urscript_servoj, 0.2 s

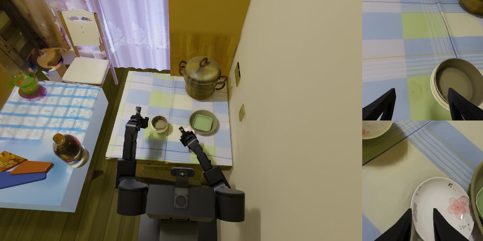R joints -24 4 31 -85 -1 10 52, 525 -3 50, 71 32 -63, 59 -75 28, 24. L joints 27 -18 0 94 27 -5 -68, 561 274 171, 78 -18 -60, -17 -98 8, 59. Camera -175 12 1317, 54 1 -84, 6 -100 3
servoj([-0.4178, 0.0735, 0.5421, -1.4770, -0.0167, 0.1739, 0.9127]) # right
rq_move(195) # right
servoj([0.4733, -0.3207, -0.0021, 1.6325, 0.4745, -0.0842, -1.1873]) # left
rq_move(103) # left

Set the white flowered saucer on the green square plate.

servoj([-0.4126, 0.0814, 0.5649, -1.4938, 0.0094, 0.1825, 0.9069]) # right
rq_move(193) # right
rq_move(101) # left
